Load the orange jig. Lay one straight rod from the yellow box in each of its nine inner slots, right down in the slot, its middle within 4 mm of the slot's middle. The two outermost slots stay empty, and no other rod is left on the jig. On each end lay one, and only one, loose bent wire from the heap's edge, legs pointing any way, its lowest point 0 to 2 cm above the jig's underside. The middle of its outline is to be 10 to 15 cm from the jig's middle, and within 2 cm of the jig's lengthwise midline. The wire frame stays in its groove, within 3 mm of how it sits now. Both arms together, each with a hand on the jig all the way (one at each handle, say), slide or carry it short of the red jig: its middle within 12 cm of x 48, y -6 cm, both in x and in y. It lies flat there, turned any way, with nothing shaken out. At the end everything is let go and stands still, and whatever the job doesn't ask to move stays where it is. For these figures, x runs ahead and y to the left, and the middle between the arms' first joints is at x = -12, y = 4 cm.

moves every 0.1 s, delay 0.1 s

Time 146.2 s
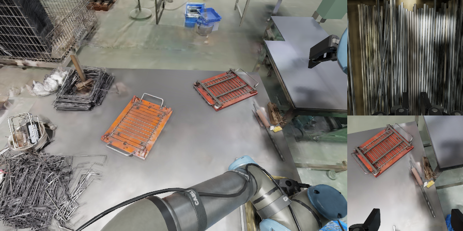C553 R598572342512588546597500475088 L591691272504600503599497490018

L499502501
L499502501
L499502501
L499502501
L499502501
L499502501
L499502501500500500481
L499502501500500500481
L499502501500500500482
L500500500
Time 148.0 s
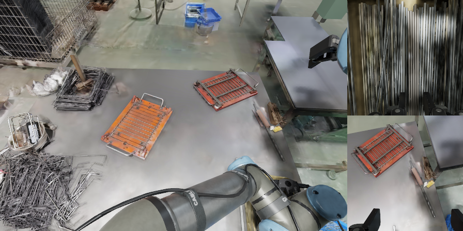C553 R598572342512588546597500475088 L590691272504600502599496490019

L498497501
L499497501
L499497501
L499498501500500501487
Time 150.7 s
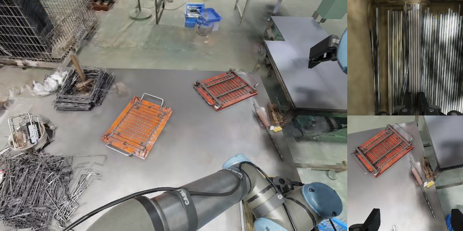C553 R598572342512588546597500475088 L582689274499600504600502491012

L499501499500500500514
L499501499500500500505
L499502499500500500505
hold
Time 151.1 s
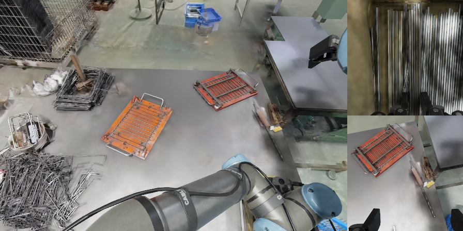C553 R598572342512588546597500475088 L582689274499600504600501491017

hold
hold
hold
hold
L500501500500501500483
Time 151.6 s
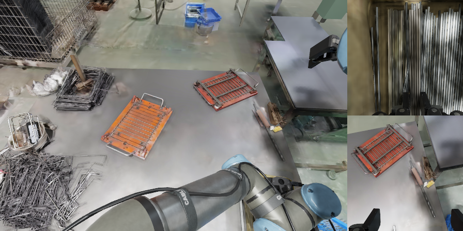C553 R598572342512588546597500475088 L582689274499600504600501491017

L500501500500501500483
L500500500500500500483
L499498499500500500487
L499498500500500500487
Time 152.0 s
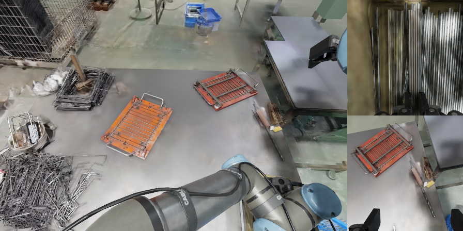C553 R598572342512588546597500475088 L582689274499600504600501491012

L499498500500500500487
hold
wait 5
L500498500
L500497500
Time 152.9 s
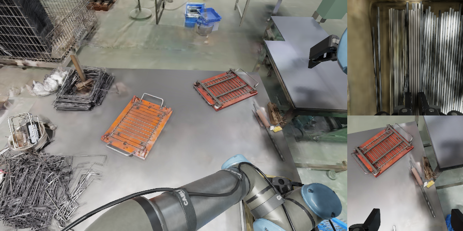C553 R598572342512588546597500475088 L582689273499600504600501491012

L500494500
L501493500
L501489500
L501487500
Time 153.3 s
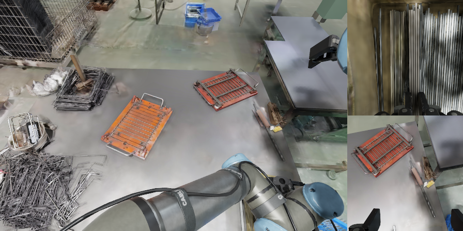C553 R598572342512588546597500475088 L582687273499600504600501491012

L500487500
L501489500
L501494500
L501497500
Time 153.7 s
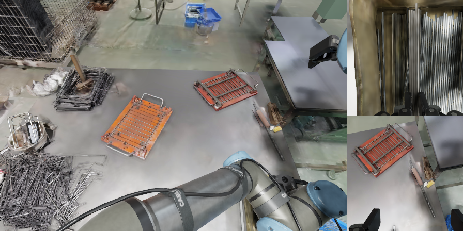C553 R598572342512588546597500475088 L582683273499600504600501491012

hold
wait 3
L500493500
L500487500
L500469500
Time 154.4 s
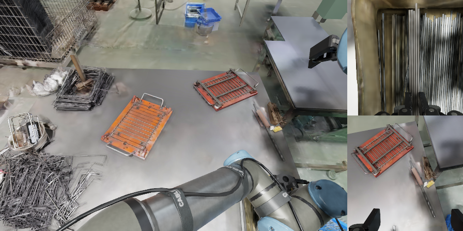C553 R598572342512588546597500475088 L582680273499600504600501491012

L500457500
L496448504
L492451508500498500490
L478466522500494500490
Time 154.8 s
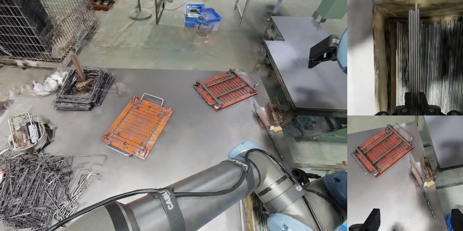C553 R598572342512588546597500475088 L581666274499600504600501491012

L467480532499489500490
L452496545499486500490
L447501549499484499490
L442505553500483499490
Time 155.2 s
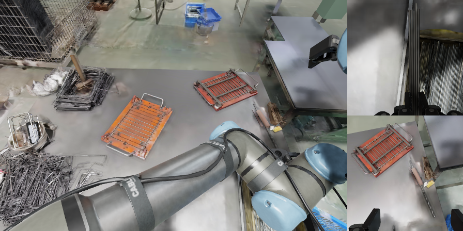C553 R598572342512588546597500475088 L566659288499600503600501507012

L442505552500482499490
L443505553499483500490
L443506554499483500490
L443506554499483500490
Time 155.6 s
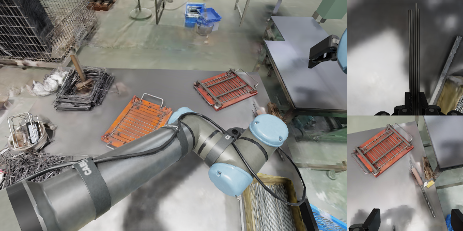C553 R598572342512588546597500475088 L547661305499600503597500526012

L442506553500483499490
L442505553500483499490
L443505553499483499490
L443505553499482500490
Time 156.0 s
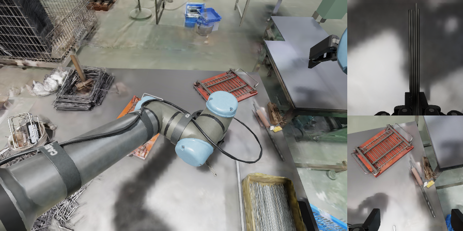C553 R598572342512588546597500475088 L523663326499600502588500548012

L442505553499482500490
L442506553499483500490
L443506554499483500490
L444506554499483499490
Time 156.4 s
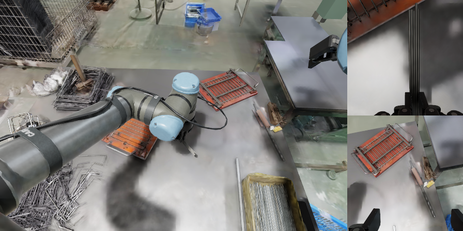C553 R598572342512588546597500475088 L504664342499600501577500564012

L443507553499483499490
L442507553499483499490
L443506553500483500490
L443508553500483500490
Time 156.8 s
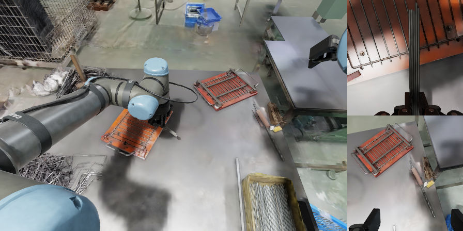C553 R598572342512588546597500475088 L483665361500600501561500579012

L444511552499483500490
L454524543499486500490
L464535534499489499490
L480541518500494500490
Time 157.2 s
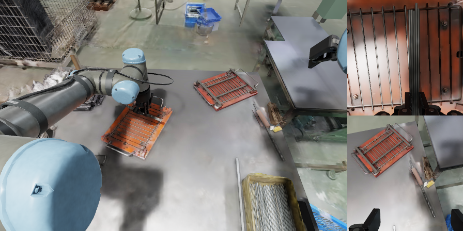C553 R598572342512588546597500475088 L463672379500600500544500590012

L489539510499497500490
L498529501
L499522499
L499511499
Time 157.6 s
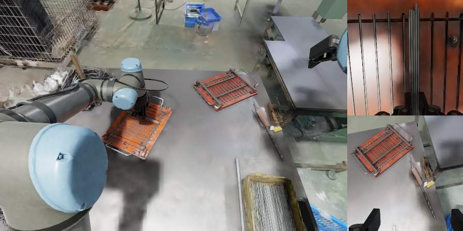C553 R598572342512588546597500475088 L460683382500600500541500591012

L499507499
L499503499
L499503499
L500503499
L500503499
hold
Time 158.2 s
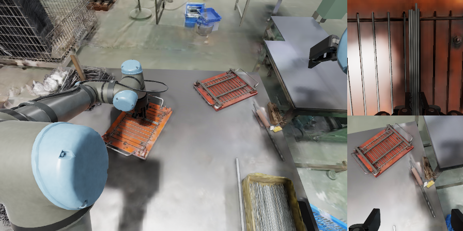C553 R598572342512588546597500475088 L460684382500600500541500591012

hold
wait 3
L501502505
L503505509501499499490
L503506509
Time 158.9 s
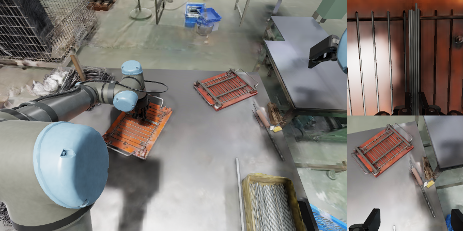C553 R598572342512588546597500475088 L461685383500600500541500591012

L502506505
L500503502
L500502502
hold
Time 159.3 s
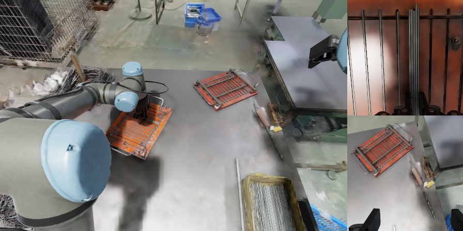C553 R598572342512588546597500475088 L461687384501600500541500591012

L500501501
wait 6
L500499500
hold
hold
hold
hold
hold
L500499500500500500514
hold
L500499501500500500488
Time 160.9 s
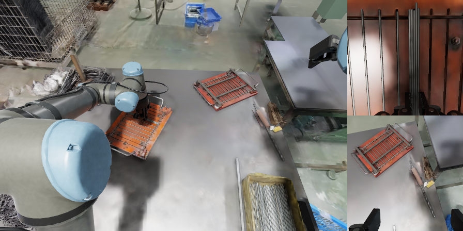C553 R598572342512588546597500475088 L461687384501600500540500591020

L500499501500500500480
L500499501500500500474
L499500499500500500486
L499500499
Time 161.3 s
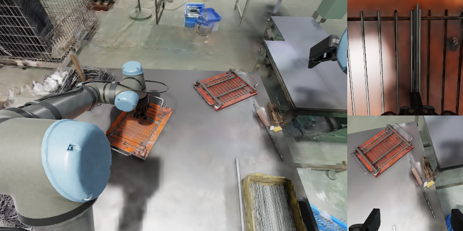C553 R598572342512588546597500475088 L461687384501600500540499591000

L500498499
L501496500
L501495501
L505495505
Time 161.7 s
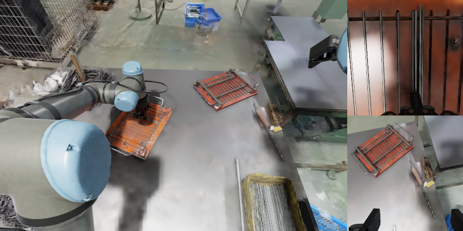C553 R598572342512588546597500475088 L461687384501600500540500591000

L508496508
L507498506
L503501502
hold
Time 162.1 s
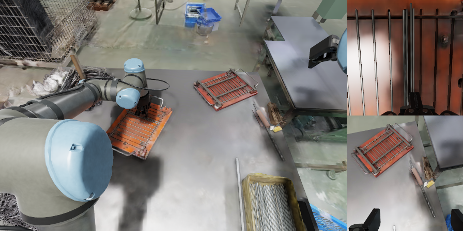C553 R598572342512588546597500475088 L463685386501600501540499591000

hold
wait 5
L494501500500501501522
L489502501499501501522
L488505501499501501521
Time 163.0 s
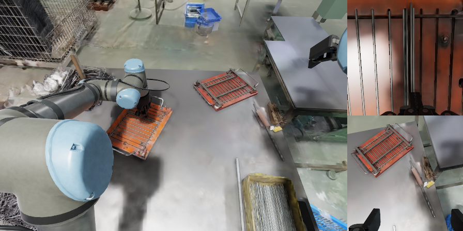C553 R598572342512588546597500475088 L461686386500600500541500591013

L493507501500500500508
L497506500
L498504500
L499502500
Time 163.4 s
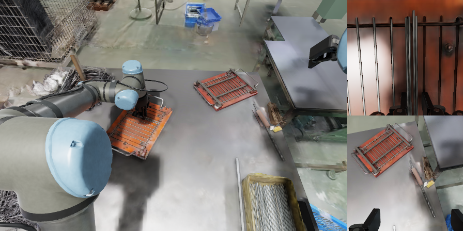C553 R598572342512588546597500475088 L460687386500600500541500591021

L499501500
hold
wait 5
L499501500499500500478
L499501500499499500478
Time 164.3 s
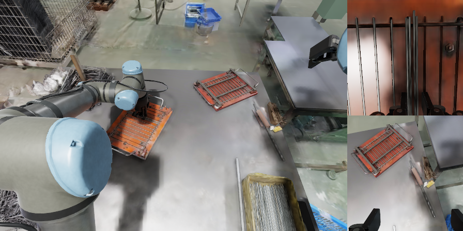C553 R598572342512588546597500475088 L460688386500600500541500591021

L499501500500500500479
L500499499500500500491
L500498500500500500495
L500498499500499500495
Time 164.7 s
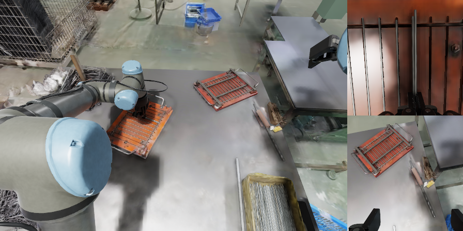C553 R598572342512588546597500475088 L459688386500600500541500591005

L500497500500500500495
L500496500
L500493500
L500490501
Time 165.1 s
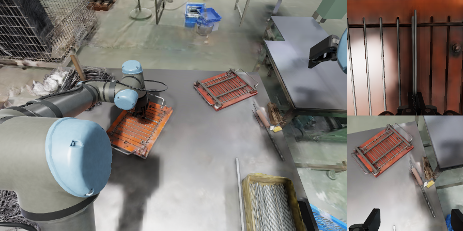C553 R598572342512588546597500475088 L459687386500600499541501591005

L502490504
L503493507
L503496506
L501499502
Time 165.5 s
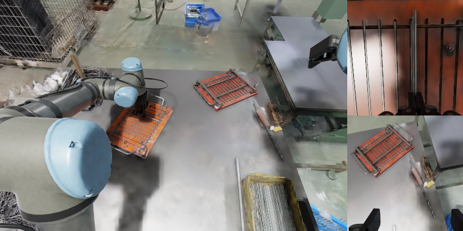C553 R598572342512588546597500475088 L460685387500600500541500591005

hold
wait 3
L504500506
L507502511
L507505511
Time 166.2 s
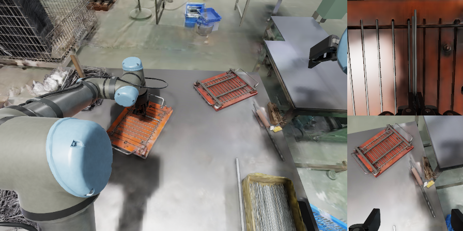C553 R598572342512588546597500475088 L461685389500600500541500591005

L504507505
L502505502
L501503502
L501502501
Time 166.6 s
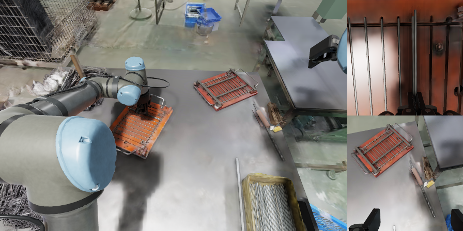C553 R598572342512588546597500475088 L462687390500600499541501591005

L501502501
hold
hold
hold
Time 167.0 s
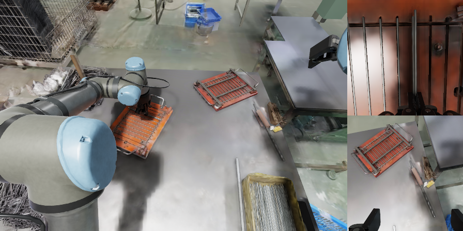C553 R598572342512588546597500475088 L462687391500600500541500591005

hold
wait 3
L500500500500500500514
L500501500
hold
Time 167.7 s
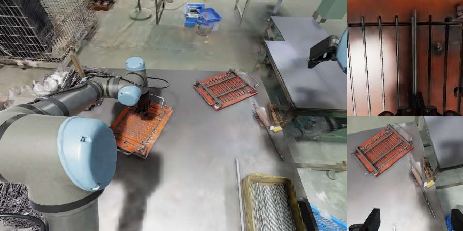C553 R598572342512588546597500475088 L462687391500600500541500591010

L500502500500500500494
L500501499500500500490
L500501499500500500490
L500501499500500500490
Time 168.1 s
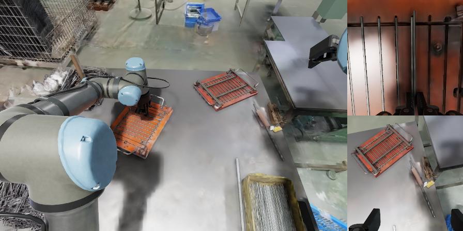C553 R598572342512588546597500475088 L462688391500600500541500591009

L500500499500500500491
L500500499500500500492
L499500499500500500495
L500498499500500500495
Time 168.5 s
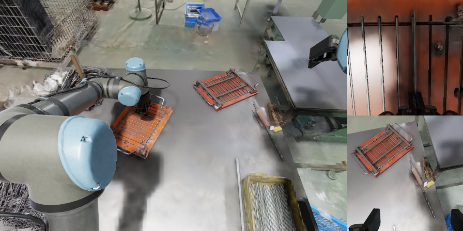C553 R598572342512588546597500475088 L462688391500600500541500591004

L500495499500500500495
L500493500
L500492501
L504493505
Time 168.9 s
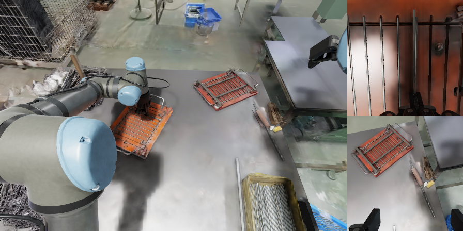C553 R598572342512588546597500475088 L462687390500600500541500591002

L507494507
L506497506
L502500503
hold
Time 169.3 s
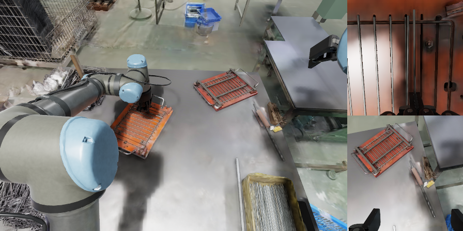C553 R598572342512588546597500475088 L464685392500600500541500591002

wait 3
L500501504
L501503509
L501505509
L500506506
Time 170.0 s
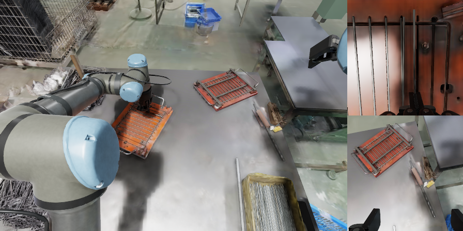C553 R598572342512588546597500475088 L464686395500600500541500591002

L500504501
L500502501
hold
L500501500
